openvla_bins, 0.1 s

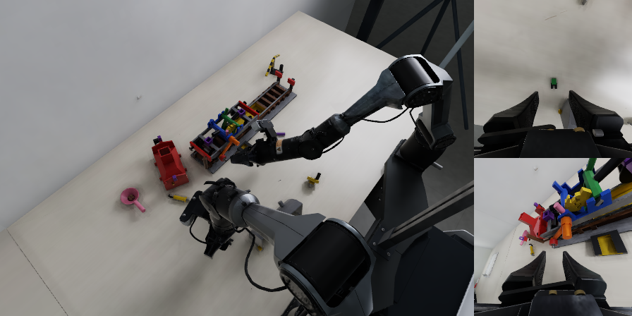R 2 0 850, -85 16 50, 49 -12 86, 32. L -29 192 738, 1 53 85, 44 -77 47, 56. Camera 797, 0 -52 -85

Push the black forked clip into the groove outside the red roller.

128 128 128 128 128 128 82 128 128 128 129 127 128 143
